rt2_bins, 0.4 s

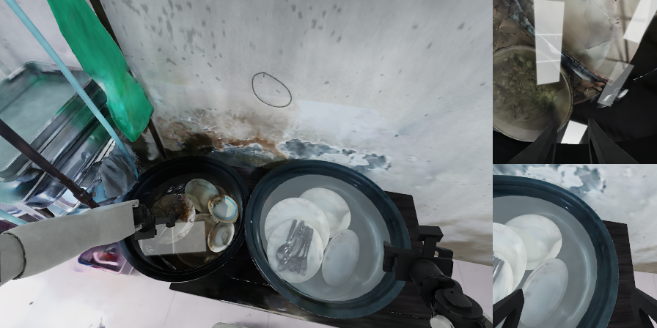R 391 -305 1099, 78 -10 -62, 1 -99 17, 89. L 429 487 801, 10 14 -99, -94 -33 -14, 27. Base. Head 8 55. Camera 151 67 1723, 57 8 -82, 14 -99 0

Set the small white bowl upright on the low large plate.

0 128 128 128 128 128 128 2 127 131 120 137 134 120 177 128 128 128 128 128
